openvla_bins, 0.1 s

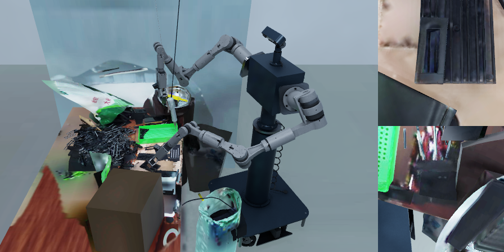R -168 -163 2172, -1 83 56, -33 -53 78, 81. L -189 189 1863, -50 50 70, 52 -48 71, 81. Camera 1274, 0 -83 -56

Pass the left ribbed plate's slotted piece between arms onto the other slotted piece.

128 128 128 128 128 128 255 126 134 129 126 133 126 255
